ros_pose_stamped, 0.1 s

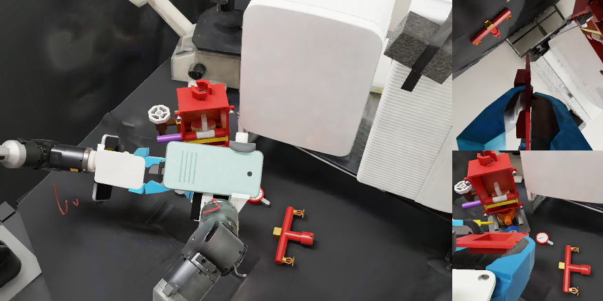R 294 -148 296, 72 41 -56, 47 -88 -5, 90. L 330 -34 182, 47 -88 -8, 71 33 63, 4. Camera -191 -482 1119, 53 34 -78, 54 -84 0
right_pose: {position: {x: 0.2945, y: -0.1478, z: 0.2964}, orientation: {x: -0.861, y: -0.200, z: -0.447, w: 0.135}}
right_gripper: {position: 0.0895}
left_pose: {position: {x: 0.3297, y: -0.0343, z: 0.1825}, orientation: {x: 0.565, y: 0.468, z: -0.133, w: 0.667}}
left_gripper: {position: 0.0043}

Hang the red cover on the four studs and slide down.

right_pose: {position: {x: 0.3035, y: -0.1300, z: 0.2927}, orientation: {x: -0.853, y: -0.199, z: -0.456, w: 0.159}}
right_gripper: {position: 0.0944}
left_pose: {position: {x: 0.3360, y: -0.0313, z: 0.1769}, orientation: {x: 0.406, y: 0.609, z: -0.319, w: 0.602}}
left_gripper: {position: 0.0000}
